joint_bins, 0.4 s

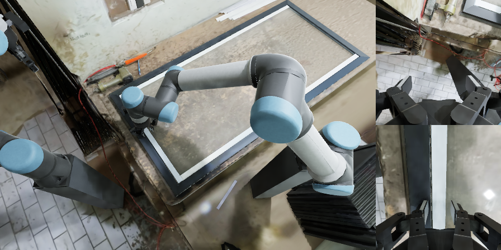R joints -112 -45 76 -120 -90 37, 152 163 38, 0 -1 -100, 52 -85 1, 36. L joints -204 -116 115 -88 -91 18, 329 565 321, -2 -1 -100, -67 -74 2, 85. Camera -285 -7 958, 44 -2 -90, -6 -100 -1

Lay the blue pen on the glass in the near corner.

128 127 127 130 128 129 109 126 130 129 126 128 123 135
